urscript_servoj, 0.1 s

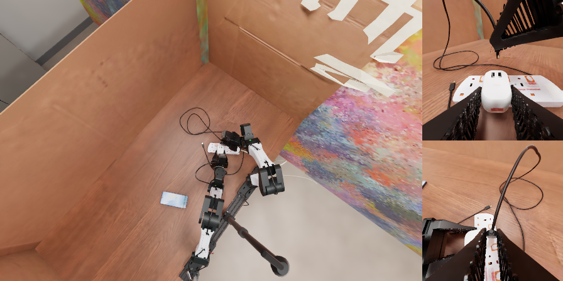R joints -38 75 35 -23 -47 -52, 284 -327 113, 71 34 -61, 42 -91 -2, 15. L joints -66 139 68 57 -11 -1, 264 -283 46, 55 -81 -23, -83 -56 -1, 44. Camera 137 -11 1314, 17 -23 -96, -79 -61 1
servoj([-0.6638, 1.3166, 0.6090, -0.4071, -0.8123, -0.9148]) # right
rq_move(216) # right
servoj([-1.1556, 2.4282, 1.1920, 0.9972, -0.1910, -0.0128]) # left
rq_move(140) # left

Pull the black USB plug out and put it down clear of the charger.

servoj([-0.5851, 1.4217, 0.7718, -0.4432, -0.5477, -0.5607]) # right
rq_move(255) # right
servoj([-1.1550, 2.4297, 1.1653, 0.9813, -0.1730, -0.0120]) # left
rq_move(189) # left
